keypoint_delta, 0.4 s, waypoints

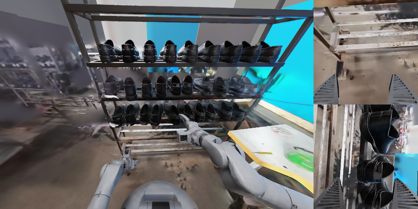R 170 454 455, -16 47 87, -8 -88 46, 119. L -209 840 393, 0 86 52, 100 1 -1, 119. Base. Camera 559, 0 54 84, 100 -1 0

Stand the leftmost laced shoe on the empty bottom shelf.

R500500500500500500500500500 L500500500 B517510500
